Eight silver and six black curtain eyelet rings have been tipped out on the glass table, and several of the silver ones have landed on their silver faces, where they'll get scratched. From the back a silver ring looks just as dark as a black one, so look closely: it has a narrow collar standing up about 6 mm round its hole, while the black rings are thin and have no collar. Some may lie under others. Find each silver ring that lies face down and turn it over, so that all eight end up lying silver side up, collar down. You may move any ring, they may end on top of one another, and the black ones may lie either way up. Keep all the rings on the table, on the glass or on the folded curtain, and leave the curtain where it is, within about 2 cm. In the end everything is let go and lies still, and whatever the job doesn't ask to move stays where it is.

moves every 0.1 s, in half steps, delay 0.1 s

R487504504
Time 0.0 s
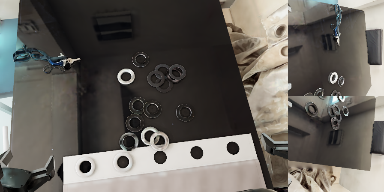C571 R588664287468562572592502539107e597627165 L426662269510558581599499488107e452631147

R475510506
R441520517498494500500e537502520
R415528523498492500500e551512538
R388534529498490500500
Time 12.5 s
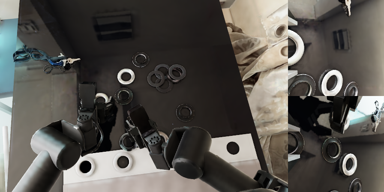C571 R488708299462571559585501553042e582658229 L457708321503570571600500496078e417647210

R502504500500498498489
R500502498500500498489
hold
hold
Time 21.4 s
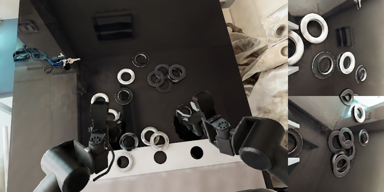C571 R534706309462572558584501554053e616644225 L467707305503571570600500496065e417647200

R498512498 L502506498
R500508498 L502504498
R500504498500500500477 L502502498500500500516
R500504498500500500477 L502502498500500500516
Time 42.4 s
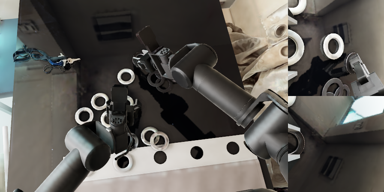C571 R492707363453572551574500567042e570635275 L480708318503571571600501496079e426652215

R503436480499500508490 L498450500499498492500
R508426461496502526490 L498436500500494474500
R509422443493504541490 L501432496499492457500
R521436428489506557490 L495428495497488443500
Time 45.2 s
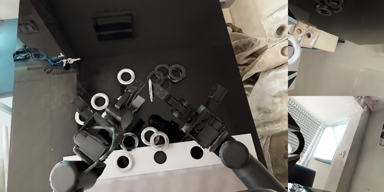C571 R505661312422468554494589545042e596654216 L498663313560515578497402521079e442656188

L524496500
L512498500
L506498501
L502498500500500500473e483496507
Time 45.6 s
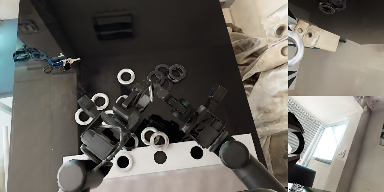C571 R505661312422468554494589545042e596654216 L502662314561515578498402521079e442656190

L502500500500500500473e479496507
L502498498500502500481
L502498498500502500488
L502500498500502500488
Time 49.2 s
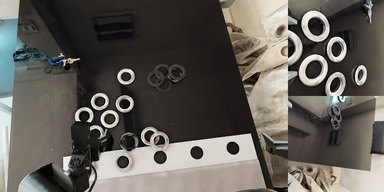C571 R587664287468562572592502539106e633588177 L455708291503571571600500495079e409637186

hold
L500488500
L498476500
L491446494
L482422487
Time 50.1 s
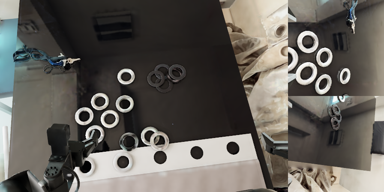C571 R587664287468562572592502539106e633588177 L446686286505567574600499494087e398617180

L429426436508506501513
L421422435510504502509
L424430443510500502510
L436436454508500501506
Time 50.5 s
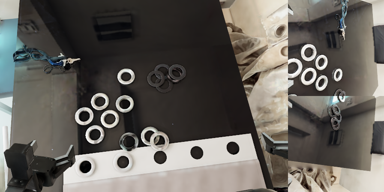C571 R587664287468562572592502539106e633588177 L434671274510561579599498489101e401598161

L458452469506500503500
L473468482
L489484494
L496494499
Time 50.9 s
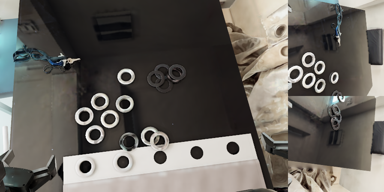C571 R587664287468562572592502539106e633588177 L426662269510558581599500488106e409589150

hold
hold
hold
hold
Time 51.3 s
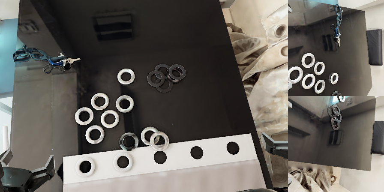C571 R587664287468562572592502539106e633588177 L426662269509558581599500488106e410589150

hold
hold
hold
hold
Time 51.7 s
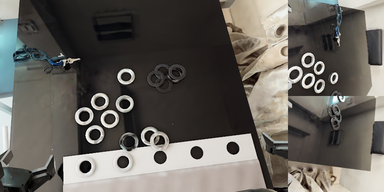C571 R587664287468562572592502539106e633588177 L426662269510558581599500488106e410589150

hold
hold
hold
hold
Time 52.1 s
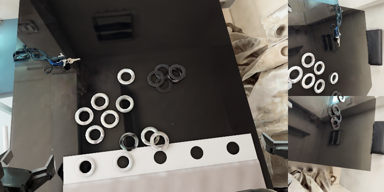C571 R587664287468562572592502539106e633588177 L426662269509558581599500488106e410589150

done
